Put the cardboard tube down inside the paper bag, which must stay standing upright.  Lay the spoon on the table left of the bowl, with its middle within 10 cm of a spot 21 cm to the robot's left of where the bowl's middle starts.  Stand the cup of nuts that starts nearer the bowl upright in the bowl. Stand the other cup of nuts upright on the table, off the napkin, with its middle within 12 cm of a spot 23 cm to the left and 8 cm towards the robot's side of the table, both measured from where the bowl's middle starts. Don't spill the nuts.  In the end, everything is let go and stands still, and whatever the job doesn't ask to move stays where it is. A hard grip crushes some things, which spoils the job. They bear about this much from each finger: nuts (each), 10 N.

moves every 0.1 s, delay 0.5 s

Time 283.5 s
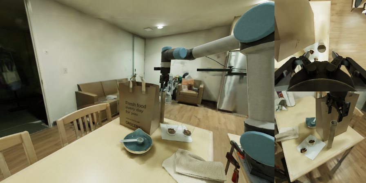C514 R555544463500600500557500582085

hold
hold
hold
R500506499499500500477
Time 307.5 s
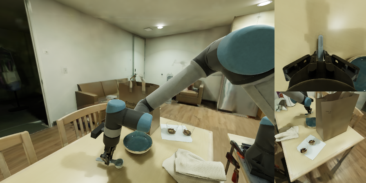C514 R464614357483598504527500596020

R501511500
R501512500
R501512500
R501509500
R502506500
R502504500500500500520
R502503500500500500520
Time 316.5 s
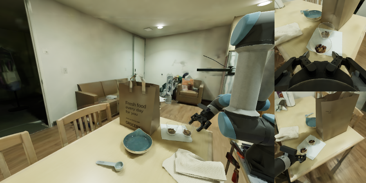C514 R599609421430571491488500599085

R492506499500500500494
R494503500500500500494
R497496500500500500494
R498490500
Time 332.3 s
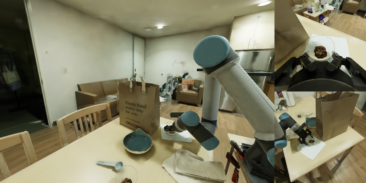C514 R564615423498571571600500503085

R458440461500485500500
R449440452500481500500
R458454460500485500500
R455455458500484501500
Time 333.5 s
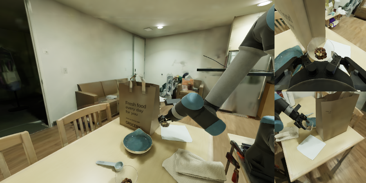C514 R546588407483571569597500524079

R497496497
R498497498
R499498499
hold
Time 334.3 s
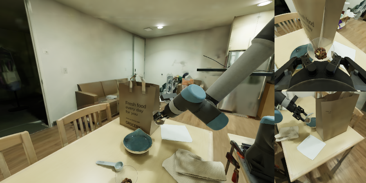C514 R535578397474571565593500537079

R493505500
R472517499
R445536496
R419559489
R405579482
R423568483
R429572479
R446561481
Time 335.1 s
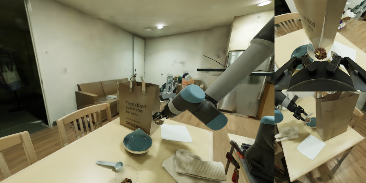C514 R532579397474571565593500538079

R463545485
R477530490
R488518494
R495510497
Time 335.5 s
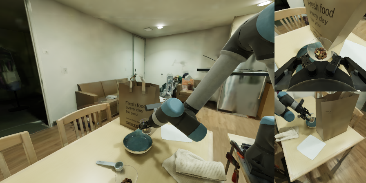C514 R513593394474571565593500537079

R498506498
R500503499
hold
hold
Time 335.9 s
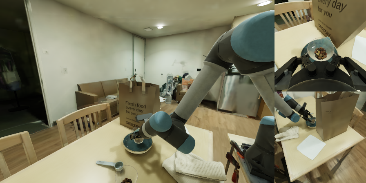C514 R502604391474571565593500537079

hold
hold
R501505500
R501511500
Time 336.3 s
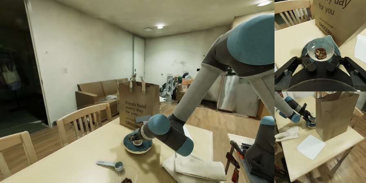C514 R501606390474571566593500537079

R500511501
R500512501
R500512501
R500511501
R500510501
R500507501500500500506
R500504501500500500506
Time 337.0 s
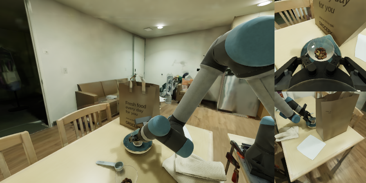C514 R501608390474571566593500537079

R503493492500500500506
R507483483500500500506
R512467471
R516453461
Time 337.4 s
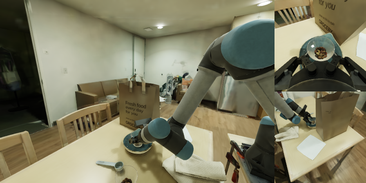C514 R502610390474571566593500537079

R517439459
R517430460
R516424463
R515421467
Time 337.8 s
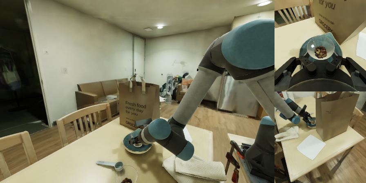C514 R502610388474571566593500537085

R512438475
R508457483
R505474490
R503486495
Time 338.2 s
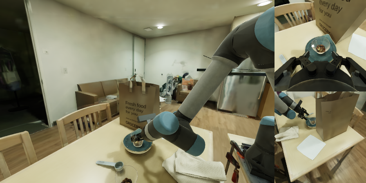C514 R505599380474571566593500537085

R501492498
R500495499
R500496499
R500498500
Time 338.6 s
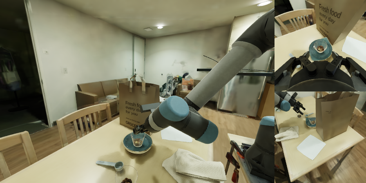C514 R508582373474571566593500537085

hold
hold
hold
hold
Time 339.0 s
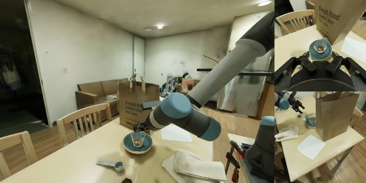C514 R509580372474571566593500537085

hold
hold
hold
hold
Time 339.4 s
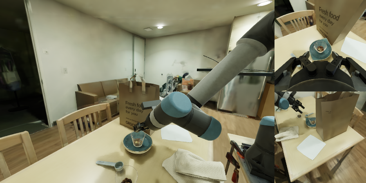C514 R509579372474571566593500537085

hold
hold
hold
hold
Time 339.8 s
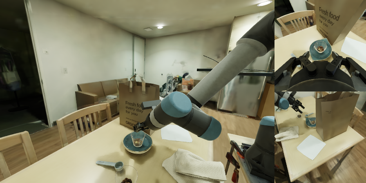C514 R509579372474571566593500537085

hold
hold
hold
hold
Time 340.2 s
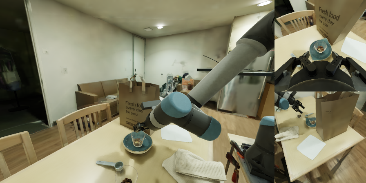C514 R509579372474571566593500537085

done
